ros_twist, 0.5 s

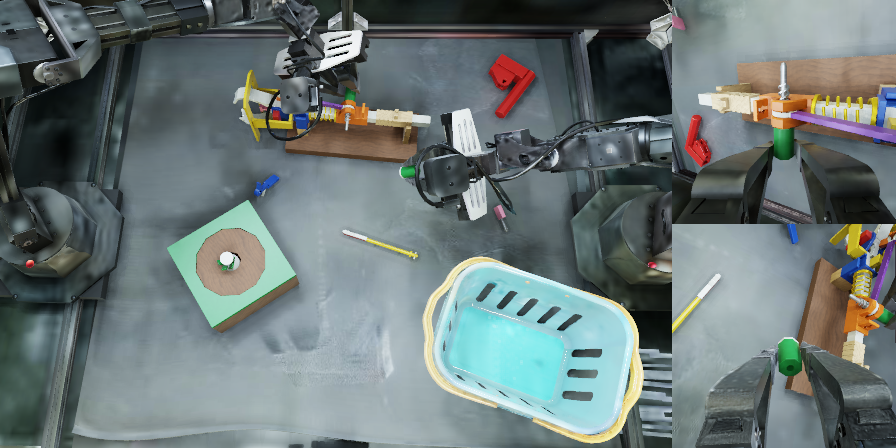R 88 -100 117, 17 73 -66, 86 21 47, 16. L 242 -6 97, -11 -46 -88, 10 88 -47, 16. Camera -248 -5 862, 32 2 -95, 2 -100 -2

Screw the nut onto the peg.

right_twist: {linear: {x: -0.036, y: 0.057, z: -0.007}, angular: {x: 0.10, y: 0.03, z: -0.21}}
right_gripper: {position: 0.000}
left_twist: {linear: {x: -0.001, y: -0.002, z: 0.000}, angular: {x: 0.00, y: 0.00, z: 0.00}}
left_gripper: {position: 0.000}
